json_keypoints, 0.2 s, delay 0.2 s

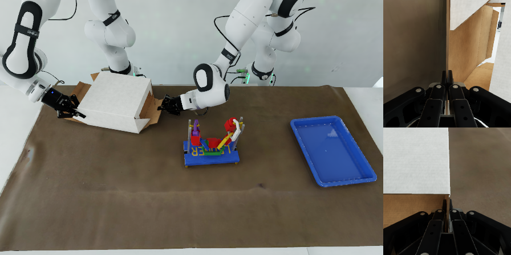R 404 -499 74, 18 74 -65, 98 -21 3, 4. L 336 -162 40, -17 -85 -50, -10 -49 87, 4. Camera 1041 -46 876, -58 3 -82, 2 100 2
{"right": {"points": [382.2, -587.5, 151.4, 392.3, -495.9, 73.5, 415.9, -501.1, 74.2]}, "left": {"points": [356.5, -60.4, 99.9, 335.0, -168.2, 50.3, 337.3, -156.5, 29.6]}}

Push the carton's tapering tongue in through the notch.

{"right": {"points": [376.7, -581.5, 153.8, 386.8, -493.2, 72.6, 406.3, -497.3, 73.1]}, "left": {"points": [358.3, -60.7, 102.0, 337.0, -167.5, 50.7, 339.0, -157.7, 33.3]}}
